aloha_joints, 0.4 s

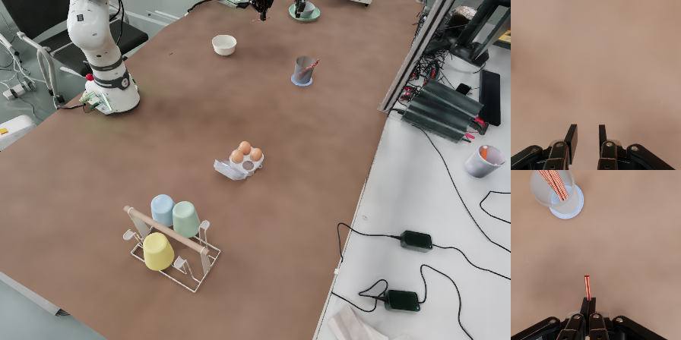R joints 40 17 18 -106 -13 126 90, 361 10 230, 12 2 -99, -42 -91 -7, 3. L joints -26 4 -5 -136 4 137 -63, 425 294 141, -3 6 -100, 50 -86 -7, 27. Camera 848 -1139 871, -21 54 -82, 89 44 6
[-0.445, 0.070, -0.081, -2.378, 0.075, 2.388, -1.098, 0.31, 0.702, 0.293, 0.321, -1.847, -0.219, 2.201, 1.568, 0.04]

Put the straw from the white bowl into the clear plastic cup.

[-0.445, 0.070, -0.081, -2.378, 0.075, 2.388, -1.098, 0.30, 0.776, 0.403, 0.209, -1.672, -0.600, 2.184, 1.609, 0.00]
